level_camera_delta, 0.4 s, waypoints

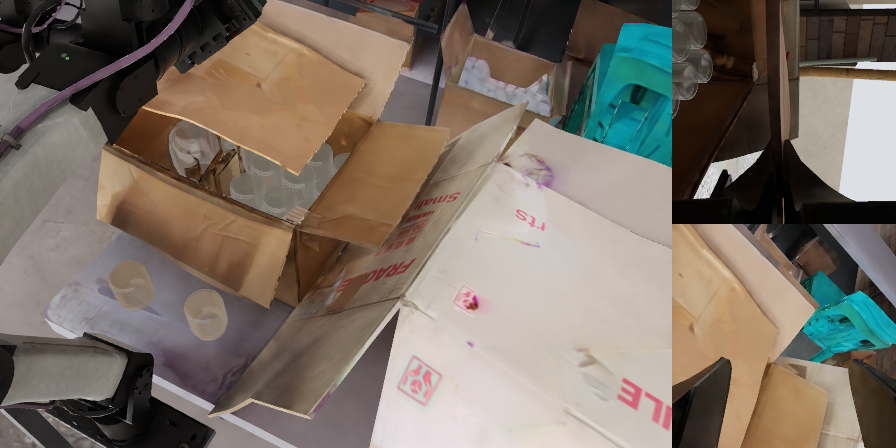R -118 402 632, 23 18 96, 77 -63 -7, 73. L -282 569 739, 98 13 -13, 12 -99 -9, 3. Camera 870, 1 78 62, 100 -1 0

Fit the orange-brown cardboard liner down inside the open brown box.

R517513492488521537505 L490509483506504498497
